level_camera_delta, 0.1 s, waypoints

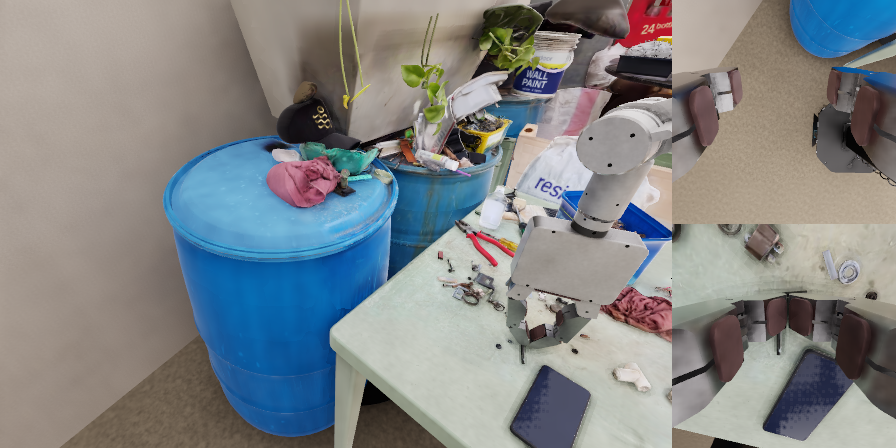R 393 571 411, 0 100 1, 91 0 -41, 13. L -511 307 212, 2 96 30, 100 -2 0, 102. Base. Camera 578, 0 56 83, 100 0 0

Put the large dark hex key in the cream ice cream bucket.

R500499500499500500499 L501500500500500500500 B500500499
